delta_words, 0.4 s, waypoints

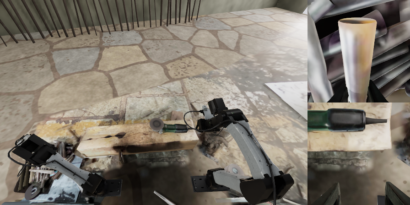R 287 641 354, -17 94 28, 98 16 7, 47. L -694 937 288, 4 100 0, 18 0 98, 20. Camera 1002, 2 76 65, 100 -2 0

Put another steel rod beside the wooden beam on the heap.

R right 0 tipaway 0 open 1 L left 11 down 7 near 3 ccw 2 tipleft 3 close 20
